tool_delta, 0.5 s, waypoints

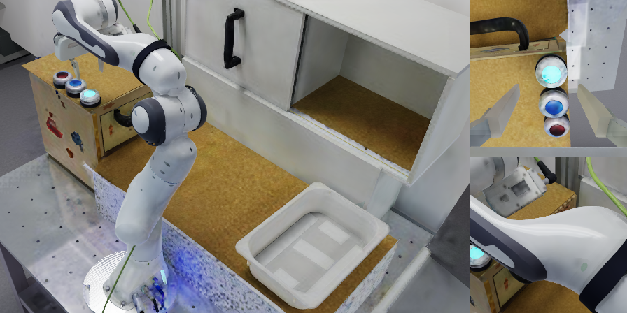R -425 916 1458, -5 100 6, -74 0 -68, 78. Camera 1262, 4 65 76, 100 -6 0

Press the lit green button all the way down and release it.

R502501501499500500501
